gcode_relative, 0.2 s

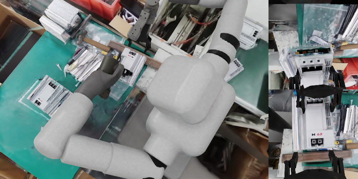R 305 -180 334, -6 56 -83, 100 10 -1, 71. L 310 -57 313, 4 -30 -95, 99 12 0, 67. Camera 71 205 1414, 13 -19 -97, -84 -55 0

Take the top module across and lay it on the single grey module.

T1 G91 G1 X4.2 Y17.6 Z2.2 A-0.7 B-0.2 C0.1 S72.4
T2 G91 G1 X0.0 Y0.0 Z0.0 A0.0 B0.0 C0.0 S26.2
